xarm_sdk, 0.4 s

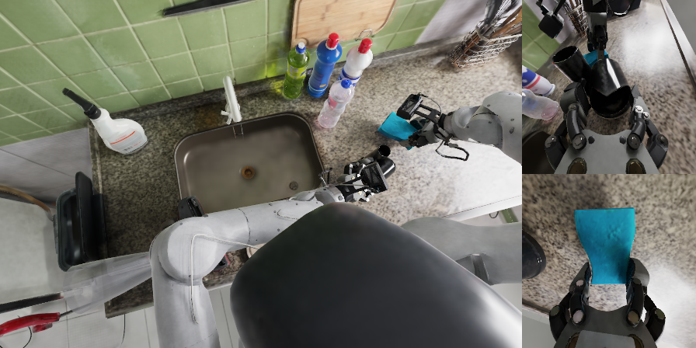R 219 -546 195, 35 9 -93, 26 -97 1, 64. L 185 -363 234, -5 -98 -22, -96 10 -26, 71. Camera 191 17 956, 23 -15 -96, -56 -83 0
right.set_servo_cartesian([218.9, -545.9, 195.3, 179.5, -20.9, 15.3])
right.set_gripper_position(449)
left.set_servo_cartesian([184.8, -362.7, 234.4, -129.9, -70.2, -144.6])
left.set_gripper_position(503)

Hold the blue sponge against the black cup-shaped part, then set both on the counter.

right.set_servo_cartesian([209.9, -565.5, 163.0, 180.1, -20.4, 14.5])
right.set_gripper_position(317)
left.set_servo_cartesian([182.7, -379.2, 207.4, -129.5, -70.2, -144.3])
left.set_gripper_position(353)
